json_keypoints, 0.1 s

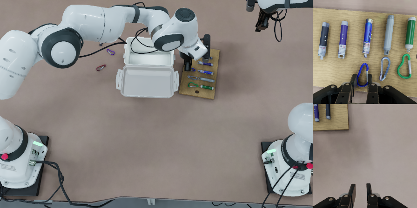R 547 -444 159, 0 0 -100, 98 -17 0, 23. L 409 -148 28, -1 -15 -99, -100 7 0, 23. Camera -271 -11 1123, 41 1 -91, 3 -100 1
{"right": {"points": [547.1, -443.3, 279.4, 525.7, -440.2, 159.5, 567.7, -447.6, 159.4]}, "left": {"points": [410.4, -130.4, 147.1, 387.9, -146.7, 28.3, 430.8, -149.8, 28.4]}}

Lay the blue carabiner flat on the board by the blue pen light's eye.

{"right": {"points": [547.1, -443.3, 279.5, 525.5, -440.2, 159.5, 568.0, -447.7, 159.4]}, "left": {"points": [409.9, -130.9, 152.8, 398.1, -148.5, 34.3, 418.0, -150.1, 34.2]}}
